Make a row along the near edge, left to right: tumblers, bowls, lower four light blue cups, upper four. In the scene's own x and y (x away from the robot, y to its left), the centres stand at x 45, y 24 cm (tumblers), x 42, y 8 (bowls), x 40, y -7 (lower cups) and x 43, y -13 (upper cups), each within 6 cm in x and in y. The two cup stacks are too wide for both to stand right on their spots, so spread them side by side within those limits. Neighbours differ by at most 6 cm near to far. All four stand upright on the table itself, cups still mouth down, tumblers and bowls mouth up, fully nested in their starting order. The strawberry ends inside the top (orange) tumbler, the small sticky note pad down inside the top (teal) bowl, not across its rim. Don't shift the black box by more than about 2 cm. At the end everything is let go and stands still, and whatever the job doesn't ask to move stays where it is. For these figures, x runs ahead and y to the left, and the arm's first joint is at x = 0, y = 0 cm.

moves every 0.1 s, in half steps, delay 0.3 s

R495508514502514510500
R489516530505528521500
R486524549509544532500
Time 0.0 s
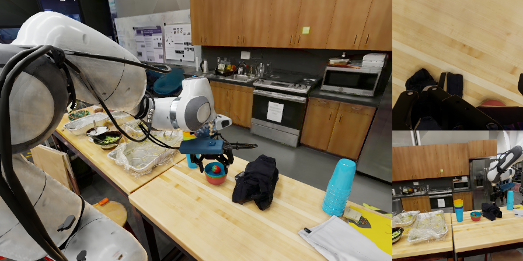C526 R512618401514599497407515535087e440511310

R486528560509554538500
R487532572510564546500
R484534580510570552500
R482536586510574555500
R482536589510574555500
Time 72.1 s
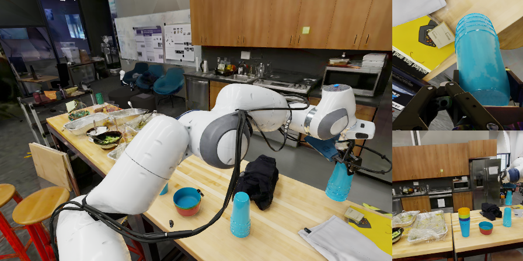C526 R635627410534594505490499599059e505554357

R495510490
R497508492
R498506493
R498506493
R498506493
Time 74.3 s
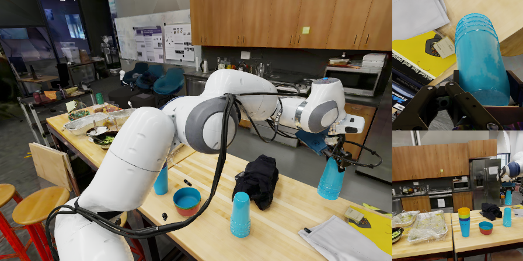C526 R623622409532595501492502600059e496542355

R316434504506510497490
R315446511506510497490
R313462520504508498490
R314472524504508498490
R317480529504510498490
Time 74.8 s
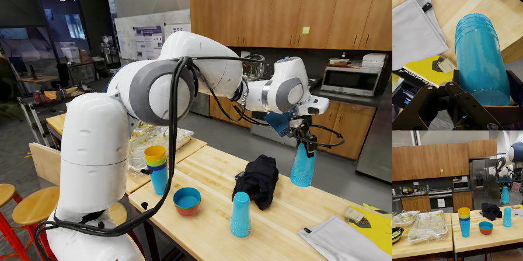C526 R593606412532595498498502600059e475523347

R321484535504510498490
R322488531504510498490
R324492525504510498490
R330500498504512498490
R333508473506512497490
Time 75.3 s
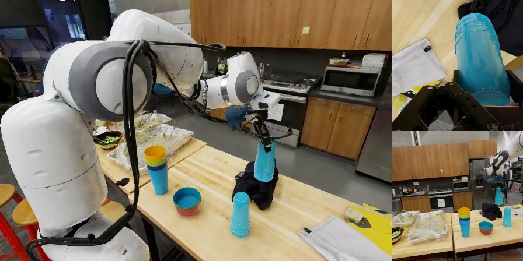C526 R558603418532595497503502600059e459514333

R348522439506512497490
R361534412506512497490
R382560401506512497490
R398582401506512497490
R428604427508510497490
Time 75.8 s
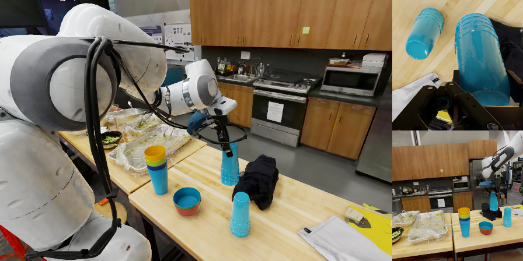C526 R525607415531595495509503600059e448511319

R455618454510510495490
R483604482510508495490
R503584500508506497490
R518560516507504498490
R524546527507504498490
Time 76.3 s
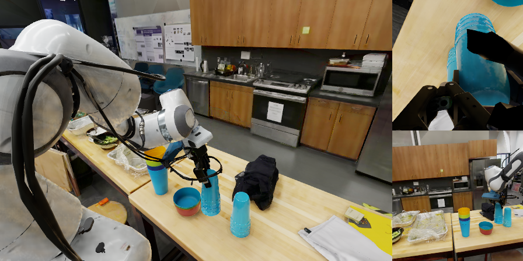C526 R506627397531595491515504599059e441512306

R526540531507504498490
R524540533507504498490
R524526533507502498490
R526514531507502498490
R526502531506502497520
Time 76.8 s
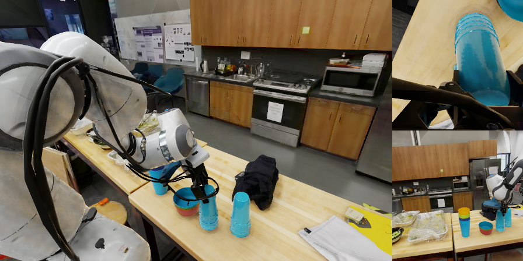C526 R504638394531595492517503599059e443511310

R526496531506502497520
R526496531507502498520
R526496531507502498514
R526496531507502498505
R524496530506502500500
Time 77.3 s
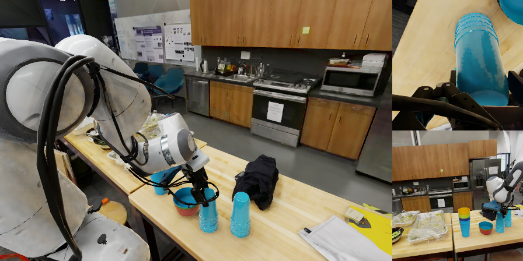C526 R504642394532595492517503599070e444511314

R524496530506502500500
R524496530506502500500
R524496530506502500500
R524496530506502500500
R523496526
R518498522
R511500515
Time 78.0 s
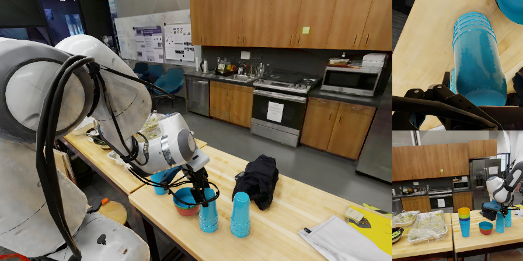C526 R505642395532595493517501599079e444511314

R503500511
R502498510
R500498508
R502498507
R502498507
